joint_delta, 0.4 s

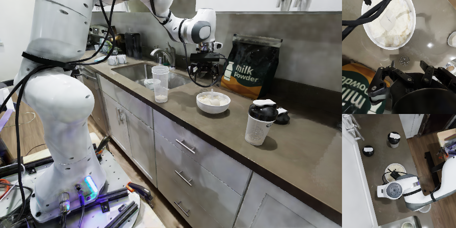R joints 15 25 -10 -98 5 130 -30, 688 75 106, 10 0 -99, -56 82 -6, 87. Camera -23 -494 432, 55 66 -51, 77 -64 0

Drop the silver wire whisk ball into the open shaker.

R515534496532500518554501
